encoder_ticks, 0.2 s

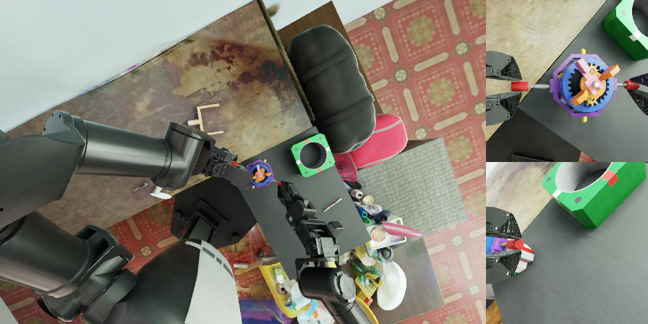R joints 97 -122 -82 -132 155 -38 -30, 389 -43 87, 18 54 -82, -90 -26 -36, 14. L joints 36 149 15 -134 98 16 -2, 331 145 84, 10 -31 -95, -96 -29 0, 13. Camera 416 173 819, -8 -7 -99, 66 -75 0
3148,654,1110,548,3807,1620,1712,14,2452,3744,2220,526,3161,2229,2024,13

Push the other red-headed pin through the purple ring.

3148,654,1110,548,3807,1620,1712,0,2447,3736,2212,524,3153,2227,2020,0
